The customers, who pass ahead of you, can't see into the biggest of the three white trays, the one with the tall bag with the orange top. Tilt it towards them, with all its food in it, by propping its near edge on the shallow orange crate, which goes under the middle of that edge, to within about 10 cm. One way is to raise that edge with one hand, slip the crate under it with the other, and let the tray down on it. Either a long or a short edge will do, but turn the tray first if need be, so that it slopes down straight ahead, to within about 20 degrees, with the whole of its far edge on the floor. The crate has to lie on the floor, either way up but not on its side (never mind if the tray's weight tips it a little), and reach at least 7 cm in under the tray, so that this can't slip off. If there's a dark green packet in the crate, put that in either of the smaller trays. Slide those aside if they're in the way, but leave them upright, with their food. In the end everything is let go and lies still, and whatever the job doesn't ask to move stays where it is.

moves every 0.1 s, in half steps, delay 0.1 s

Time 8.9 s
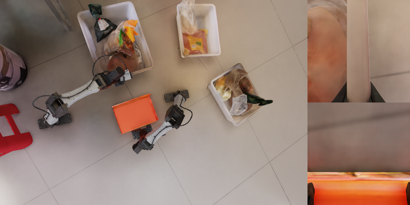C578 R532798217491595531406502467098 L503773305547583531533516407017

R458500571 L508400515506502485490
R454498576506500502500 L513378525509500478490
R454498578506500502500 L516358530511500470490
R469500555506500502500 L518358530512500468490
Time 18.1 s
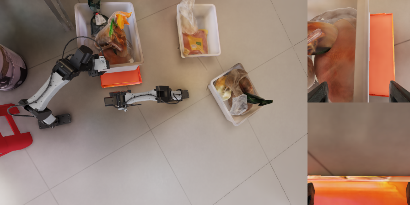C578 R496791279496594534401501485098 L472732311558578525521515403065

L463494477492512498500
L474510482492514500500
L479520485491514502500
L490534491490514505500
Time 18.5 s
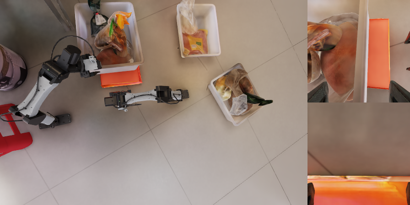C578 R496791279496594534401501485098 L466724308563574526523514404065

L498542493489514507500
L503546497491514510500
L502546499491514510500
L502546499491512510500
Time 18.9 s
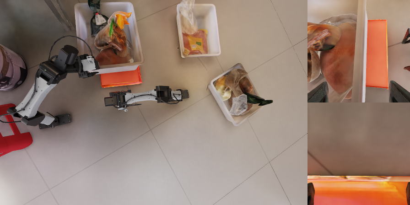C578 R496791279496594534401501485098 L465724307563574525522514403065

L504544501493512508500
L505542504494510507500
L505538506494508507500
L505530506494504507500
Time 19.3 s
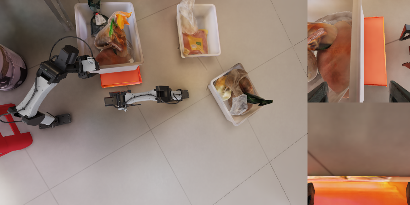C578 R497791279496594534401501485098 L465727307563575521518512402065

L503518503
hold
L500494500
L500494500
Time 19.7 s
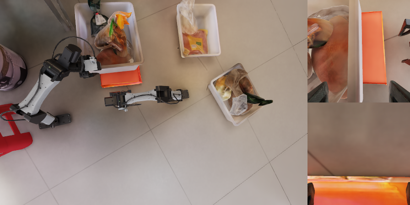C578 R497791279496594534401502485098 L466730307561577518516510402065

L500494500
L500494500
L500494500
L500494500
L500494500
L500494500
L500494500
L500494500
L500494500
L500494500
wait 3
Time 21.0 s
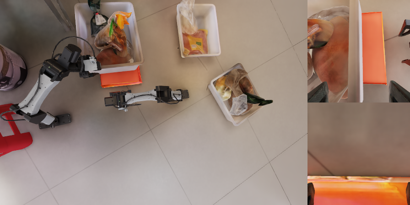C578 R497791279496594534401502485098 L466729307561577519516511402065

hold
hold
hold
hold
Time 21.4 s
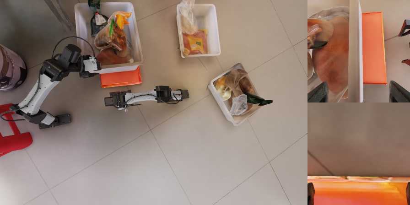C578 R497791279496594534401502485098 L466729307561577519516511402065

done
